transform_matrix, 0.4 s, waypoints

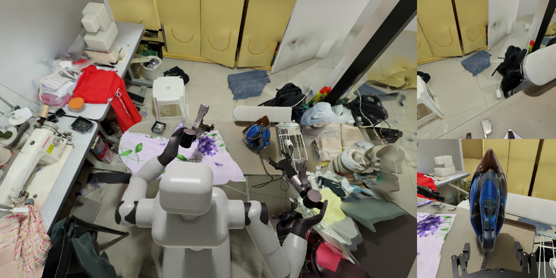R 311 -406 320, 89 42 -17, 43 -90 1, 71. L 536 -53 249, 72 -37 -59, -46 -89 0, 60. Camera -147 -47 1327, 48 -1 -88, 1 -100 2
right matrix: 0.152 0.430 0.890 0.311 0.084 -0.903 0.422 -0.406 0.985 0.011 -0.173 0.320; gripper: 0.071
left matrix: 0.525 -0.457 0.718 0.536 -0.273 -0.889 -0.367 -0.053 0.806 -0.003 -0.592 0.249; gripper: 0.060

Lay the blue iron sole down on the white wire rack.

right matrix: 0.033 0.436 0.899 0.327 0.019 -0.900 0.436 -0.398 0.999 0.003 -0.038 0.285
left matrix: 0.526 -0.444 0.725 0.516 -0.260 -0.896 -0.360 -0.042 0.809 0.001 -0.587 0.271; gripper: 0.070
